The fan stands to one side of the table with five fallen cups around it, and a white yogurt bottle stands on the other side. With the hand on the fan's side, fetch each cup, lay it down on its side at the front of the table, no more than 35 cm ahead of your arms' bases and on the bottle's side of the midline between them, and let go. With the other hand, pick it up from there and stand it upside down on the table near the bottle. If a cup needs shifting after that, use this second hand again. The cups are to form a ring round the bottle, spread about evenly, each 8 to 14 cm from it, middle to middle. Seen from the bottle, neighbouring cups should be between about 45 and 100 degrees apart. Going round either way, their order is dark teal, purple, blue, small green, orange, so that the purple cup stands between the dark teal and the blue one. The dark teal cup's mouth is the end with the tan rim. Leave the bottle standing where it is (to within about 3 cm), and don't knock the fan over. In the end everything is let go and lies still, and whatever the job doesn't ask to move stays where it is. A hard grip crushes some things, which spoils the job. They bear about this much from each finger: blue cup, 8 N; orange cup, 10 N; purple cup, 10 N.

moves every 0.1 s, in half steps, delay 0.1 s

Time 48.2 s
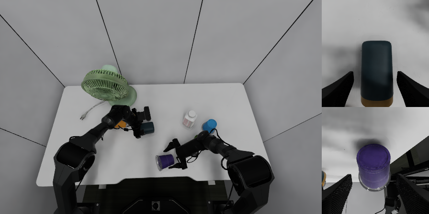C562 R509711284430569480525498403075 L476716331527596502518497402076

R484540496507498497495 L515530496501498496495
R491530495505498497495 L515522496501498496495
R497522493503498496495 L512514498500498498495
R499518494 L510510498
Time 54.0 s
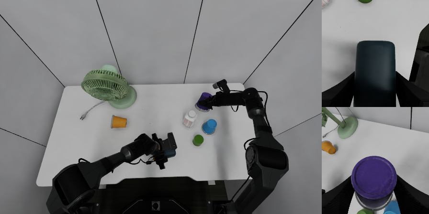C562 R556681354435569532571541557061 L504709294526596503522497403061

R514560569542472490500 L520520475502498498500
R512566567542472490500 L518524476
R507572560540474492500 L515532480
R502576553537476493500 L515538482
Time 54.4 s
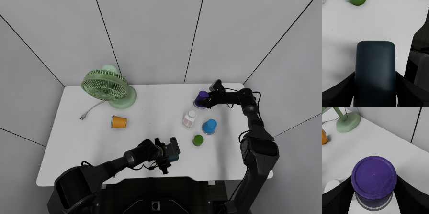C562 R556692363431565532559524577061 L508710289527596504523498403061

R502574543531482495500 L510544487
R503566535525488496500 L505544493
R504554529521492495500 L502540498
R505532523517498496500 L502530500
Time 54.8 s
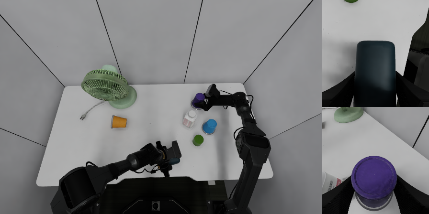C562 R555704368429562533549512586061 L509715287527596504523498403061

R508526517510502498500 L502526500
R508526515508504499500 L500526500
R506532511 L500526500
R507534509 L500526500
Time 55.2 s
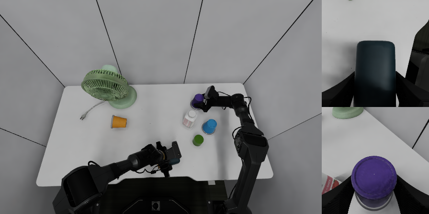C562 R555707369429561534548506588061 L509717287527596505523498403061

R507532509 L500524500
R507528507 L500522500
R507528507 L500522500
R507528507 L500524500
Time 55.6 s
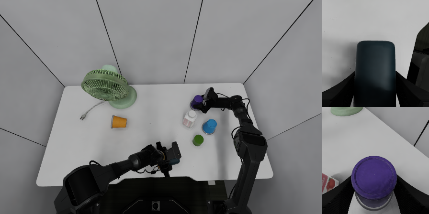C562 R555711369429561535547506588061 L509719287527596505523498403061

R507524507 L498522500
R507518507 L498518500
R507512507 L498516500
R507510507 L500514500
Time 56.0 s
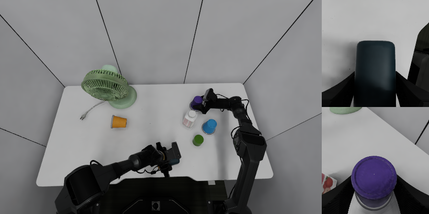C562 R555713369429561535547506588061 L509719287527596505523498403061

R507510507 L500514500
R507510507 L500514502
R505510505 L498512500
R504508503 L498508500
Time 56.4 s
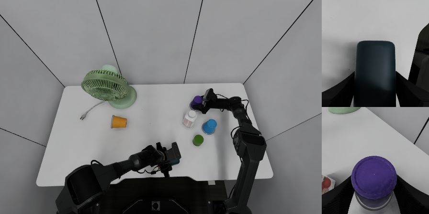C562 R555713370429561536549505587061 L509721287527596505523498403061

R504504501 L500504502
hold
hold
hold
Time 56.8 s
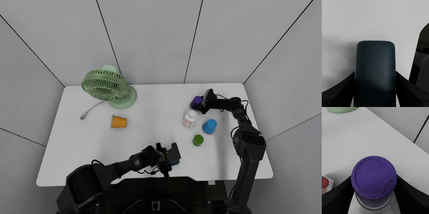C562 R555714370429561536549505587061 L509722287527596504523498403061

hold
hold
R500500500500498500519 L500498502500498498515
R500500500500498500519 L500498502500498498515
R500498500500498500510 L500498500500498498508
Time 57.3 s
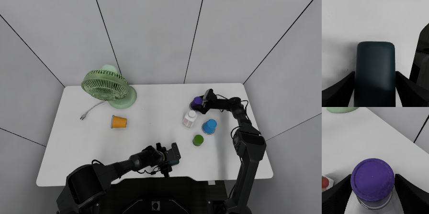C562 R555714370429561536549505587074 L509721287528596505523498403070

hold
hold
hold
R507484493500498500511 L496486499500500500510
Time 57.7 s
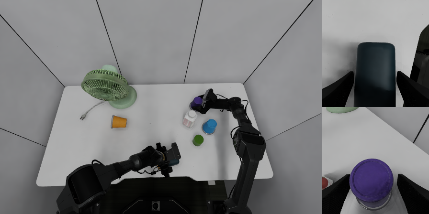C562 R555714371429560537549505587079 L509722287528596505524498403075

R516470486500498500511 L494472499500500500510
R534450479496502499505 L490456497500500500506
R545432472494506501500 L485448494
R544428462483514504500 L481444495497502504500
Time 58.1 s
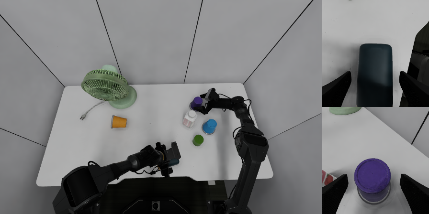C562 R558709369429561536549505587089 L509717287529595505524498403085

R537430453475520504500 L476442496
R522442447465526505500 L473444504497504504500
R511450443461528506500 L468446511500506502500
R501462441456528508500 L463454521500508502500
